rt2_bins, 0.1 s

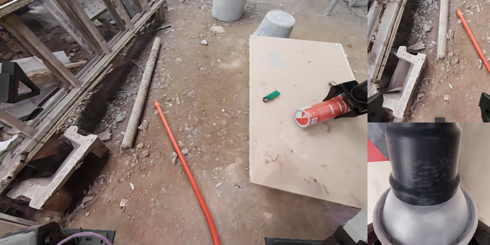R 440 -504 41, 9 19 -98, -93 -34 -16, 65. L 276 362 300, 47 2 -88, 1 -100 -1, 90. Camera 65 6 553, 51 3 -86, 4 -100 -2

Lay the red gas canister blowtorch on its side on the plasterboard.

0 128 128 126 128 129 128 185 128 128 128 128 128 128 0
